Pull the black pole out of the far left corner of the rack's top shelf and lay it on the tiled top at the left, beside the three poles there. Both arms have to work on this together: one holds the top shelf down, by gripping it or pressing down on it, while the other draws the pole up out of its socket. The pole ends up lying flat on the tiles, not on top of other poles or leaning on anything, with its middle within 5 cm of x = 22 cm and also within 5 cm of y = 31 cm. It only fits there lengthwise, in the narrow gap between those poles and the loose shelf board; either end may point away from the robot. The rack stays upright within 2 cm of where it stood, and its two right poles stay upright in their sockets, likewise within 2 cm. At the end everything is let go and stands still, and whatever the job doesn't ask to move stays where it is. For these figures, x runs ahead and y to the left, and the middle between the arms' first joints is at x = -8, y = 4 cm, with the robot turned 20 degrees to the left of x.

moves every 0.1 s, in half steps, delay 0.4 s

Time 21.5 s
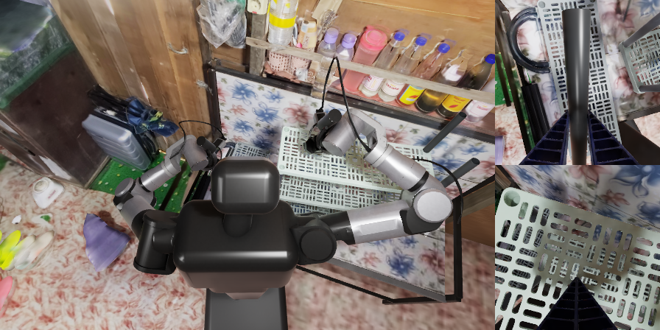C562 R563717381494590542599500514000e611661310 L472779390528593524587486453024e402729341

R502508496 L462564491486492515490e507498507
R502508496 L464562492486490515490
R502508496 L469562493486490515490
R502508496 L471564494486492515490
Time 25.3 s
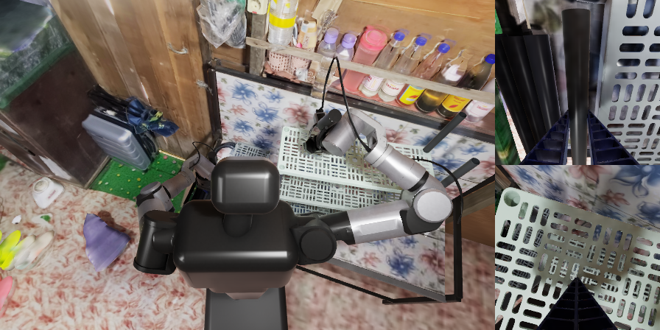C562 R563717381494590542599500514000e611661310 L453835386500600500595500470024e418739340

R502508496 L500504500
R502508496 L500504500
R502508496 L500504500
R502508496
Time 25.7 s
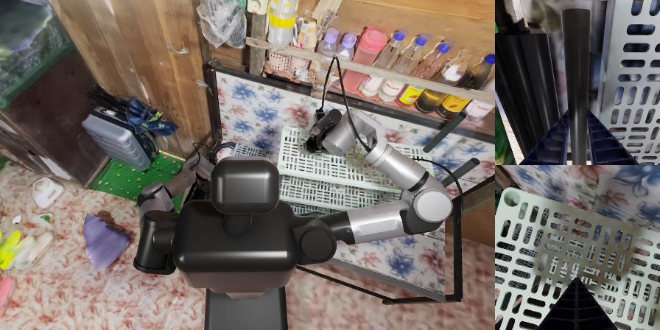C562 R563717381494590542599500514000e611661310 L452837386500600500595500470024e419740340

R502508496 L500504500
R502508496
R502508496 L500504500
R502508496
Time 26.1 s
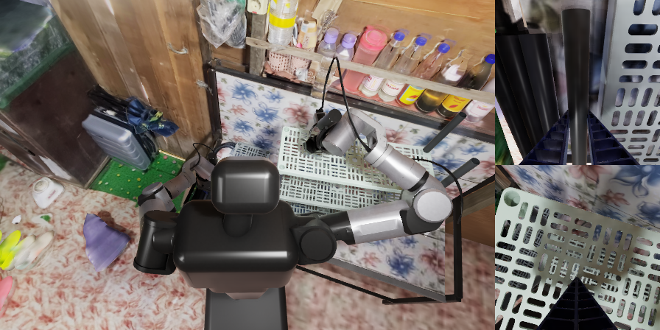C562 R563717381494590542599500514000e611661310 L452838386500600500595500470024e419740340

R502508496
R502508496
R502508496
R502508496
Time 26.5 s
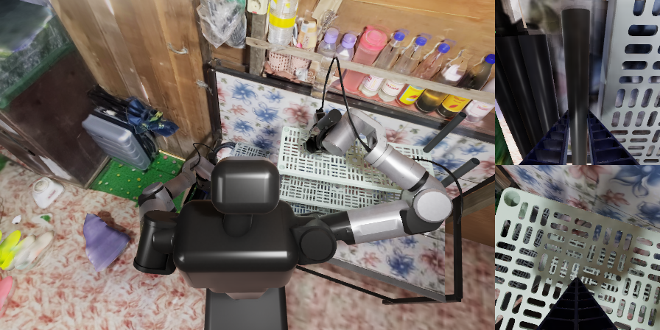C562 R563717381494590542599500514000e611661310 L452838386500600500595500470024e420740340

R502508496
R502508496
R502508496
R502508496 L500504500500500500514
R502508496 L500504500500500500508
R502508496
R502508496
R502508496
R502508496
R502490496 L500482500
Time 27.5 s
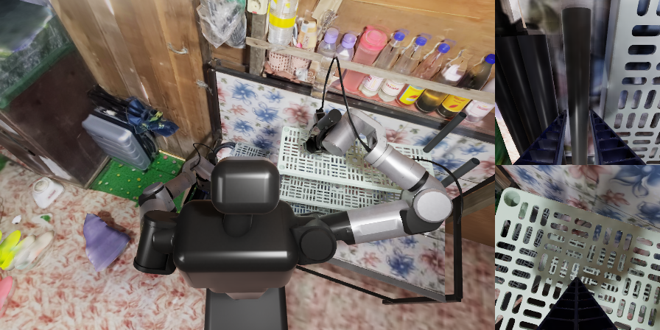C562 R563717381494590542599500514000e611661310 L452838386500600500595500470032e419740340

R502472496 L500464500
R501448501500500500540 L501430501
R500436503500500500540 L503406503
R498438504500502500529 L504404507503500500519
R498446504501500501509 L505410506503500500519
R498470504 L504448504501502499511
